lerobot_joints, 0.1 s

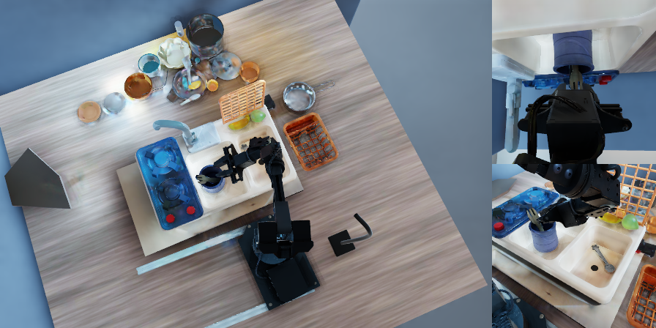R joints -22 -6 41 54 82 57, 226 45 118, 12 83 -55, -99 16 4, 25. Camera -27 76 1131, 23 -9 -97, -41 -91 -1
{"j1.pos": -22.1, "j2.pos": -6.4, "j3.pos": 40.8, "j4.pos": 54.1, "j5.pos": 81.7, "j6.pos": 57.5, "grip.pos": 45}

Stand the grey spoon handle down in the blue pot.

{"j1.pos": -23.6, "j2.pos": -8.8, "j3.pos": 37.1, "j4.pos": 46.3, "j5.pos": 79.3, "j6.pos": 64.5, "grip.pos": 53}
